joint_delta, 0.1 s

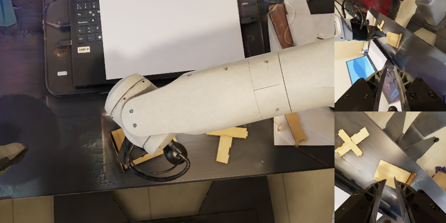R joints -2 -67 -21 -114 -26 -36 67, 269 1 72, 1 0 -100, -65 76 0, 26. L joints 150 -44 -143 -141 16 -42 -55, 254 217 203, 41 -58 -71, -41 57 -71, 22. Camera 145 -15 951, 20 -2 -98, -10 -99 0

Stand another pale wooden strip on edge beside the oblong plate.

R511626489444321292376506 L500500500500500500500499
